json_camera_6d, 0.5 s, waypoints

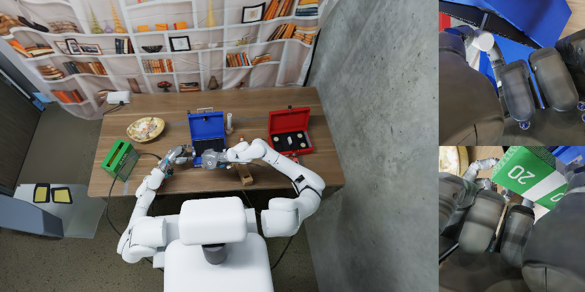R -46 70 1322, -8 -26 96, 99 -12 5, 47, tips -59 -132 237, -59 -191 236, -27 -142 136, -6 -143 132, 16 -145 129. L -140 44 1397, 86 12 50, -14 -88 45, 15, tips -45 157 224, -45 182 225, -21 153 127, 0 156 123, 20 157 118. Camera 1345, -1 -47 -88
{"right": {"position": [-0.046, 0.070, 1.322], "rotation": [-0.103, -0.957, -0.272, 0.991, -0.121, 0.050], "gripper": 0.047, "thumb": [-0.059, -0.132, 0.237], "index": [-0.059, -0.191, 0.236], "middle": [-0.027, -0.142, 0.136], "ring": [-0.006, -0.143, 0.132], "little": [0.016, -0.145, 0.129]}, "left": {"position": [-0.140, 0.044, 1.397], "rotation": [-0.495, 0.454, 0.741, -0.136, -0.883, 0.450], "gripper": 0.015, "thumb": [-0.045, 0.157, 0.224], "index": [-0.045, 0.182, 0.225], "middle": [-0.021, 0.153, 0.127], "ring": [0.000, 0.156, 0.123], "little": [0.020, 0.157, 0.118]}}

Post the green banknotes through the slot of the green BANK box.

{"right": {"position": [-0.046, 0.070, 1.323], "rotation": [-0.107, -0.960, -0.259, 0.991, -0.124, 0.049], "gripper": 0.000, "thumb": [-0.059, -0.132, 0.237], "index": [-0.058, -0.190, 0.236], "middle": [-0.027, -0.142, 0.137], "ring": [-0.006, -0.143, 0.132], "little": [0.016, -0.145, 0.129]}, "left": {"position": [-0.138, 0.052, 1.404], "rotation": [-0.502, 0.343, 0.794, -0.132, -0.937, 0.322], "gripper": 0.000, "thumb": [-0.046, 0.156, 0.224], "index": [-0.045, 0.181, 0.225], "middle": [-0.021, 0.153, 0.127], "ring": [0.000, 0.156, 0.123], "little": [0.020, 0.157, 0.118]}}
